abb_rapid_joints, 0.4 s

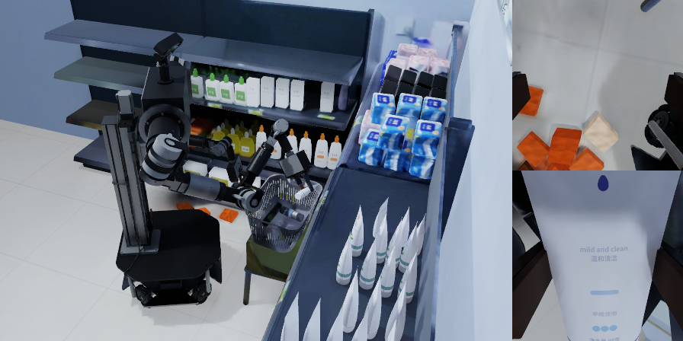R joints 150 -102 -120 -74 -25 122 -26, 653 -257 -256, 40 -54 -74, 45 -59 67, 47. L joints -69 -96 126 -110 20 83 -16, 386 289 -614, 21 -6 -98, -26 -96 0, 74. Torso joints 494. Base. Head -27 39. Camera 287 -1870 966, 7 82 -56, 100 -9 0
T_ROB_R: MoveAbsJ [150.0,-102.0,-120.4,-74.2,-25.2,122.5,-25.8], vmax, fine, tool0;
T_ROB_R: g_MoveTo 46.9;
T_ROB_L: MoveAbsJ [-69.2,-96.1,126.0,-109.7,20.4,83.2,-15.9], vmax, fine, tool0;
T_ROB_L: g_MoveTo 74.0;
Set_torso [494.0];
Set_base [0.0,0.0,0.0];
Set_head [-26.9,38.8];

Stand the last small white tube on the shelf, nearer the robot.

T_ROB_R: MoveAbsJ [151.6,-97.9,-124.9,-84.0,-37.0,125.7,-15.5], vmax, fine, tool0;
T_ROB_R: g_MoveTo 38.9;
